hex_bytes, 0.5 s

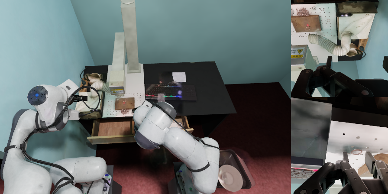R -54 1135 656, -15 76 64, -98 -1 -22, 35. L -389 725 477, -5 85 52, -100 -4 -3, 88. Camera 1150, 0 83 56, 100 0 0

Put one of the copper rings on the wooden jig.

7F9806803807808802FFF800800800800800800000
